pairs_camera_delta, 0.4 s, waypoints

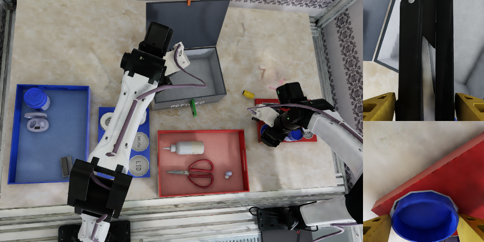R 310 35 919, -10 25 96, 53 -80 27, 60. L -75 -135 757, 1 -12 99, 49 87 10, 52. Camera 860, 19 -21 -96

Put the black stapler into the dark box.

R: position x=+1 y=+4 z=+2 rotation rx=+0.1 ry=+0.3 rz=-0.2 grip=-40 | L: position x=+56 y=-30 z=+11 rotation rx=+0.6 ry=+2.3 rz=+12.9 grip=-41
